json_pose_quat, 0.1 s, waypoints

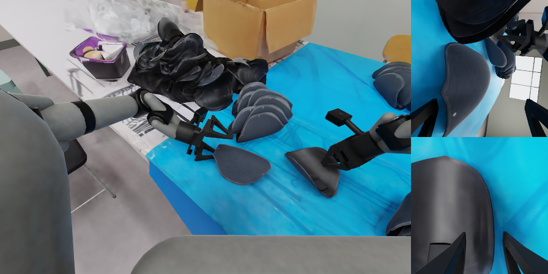R 402 -280 38, 28 27 -92, 48 -87 -11, 37. L 439 11 55, -20 -94 -28, -6 -27 96, 89. Base. Camera 64 59 483, 69 0 -72, 1 -100 0
{"right": {"position": [0.402, -0.280, 0.038], "rotation": [0.099, -0.951, -0.235, -0.174], "gripper": 0.037}, "left": {"position": [0.439, 0.011, 0.055], "rotation": [0.598, 0.795, -0.082, -0.062], "gripper": 0.089}, "base": [0.000, 0.000, 0.000]}

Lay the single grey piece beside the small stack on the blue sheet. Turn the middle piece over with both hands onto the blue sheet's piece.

{"right": {"rotation": [0.099, -0.953, -0.228, -0.174], "gripper": 0.034}, "left": {"position": [0.434, 0.008, 0.055], "rotation": [0.616, 0.781, -0.078, -0.069], "gripper": 0.071}}
